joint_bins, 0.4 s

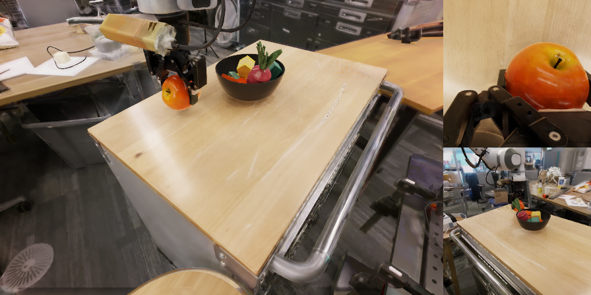R joints 14 36 -6 -86 5 122 91, 697 118 43, -1 2 -100, 100 9 -1, 75. Camera 352 387 299, 46 -54 -70, -78 -63 -3

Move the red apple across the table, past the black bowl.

128 129 128 123 128 134 128 100
